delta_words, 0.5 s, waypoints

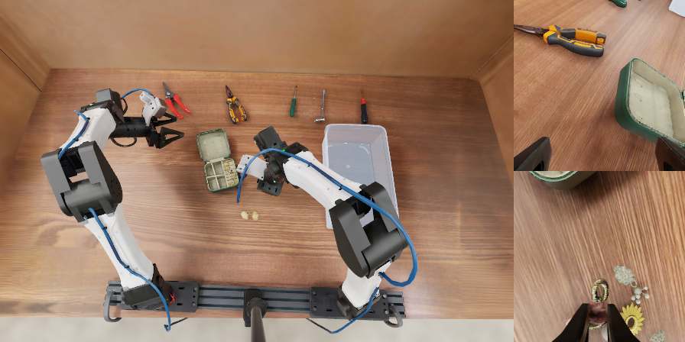R 27 820 290, -21 97 11, 31 -4 95, 13. L -244 762 448, 82 48 30, 44 -20 -88, 68. Camera 857, 0 93 37, 100 0 0

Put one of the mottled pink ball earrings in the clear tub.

R right 93 up 93 away 25 tipaway 4 cw 22 tipleft 4 close 3 L right 0 open 1
